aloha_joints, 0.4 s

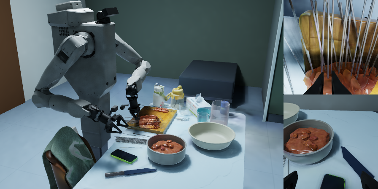R joints 41 -5 -18 129 -10 -20 11, 381 -349 189, 94 -1 -34, -1 -100 2, 89. L joints 36 42 -86 -121 -62 -3 83, 306 42 73, 17 1 -99, -8 100 0, 12. Camera 976 -1648 915, -33 88 -34, 94 35 0
[0.635, 0.725, -1.508, -2.111, -1.078, -0.052, 1.440, 0.13, 0.709, -0.082, -0.317, 2.250, -0.180, -0.347, 0.186, 0.99]

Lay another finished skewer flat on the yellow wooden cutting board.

[0.624, 0.724, -1.521, -2.090, -1.101, -0.054, 1.413, 0.14, 0.710, -0.081, -0.314, 2.245, -0.180, -0.341, 0.188, 0.99]
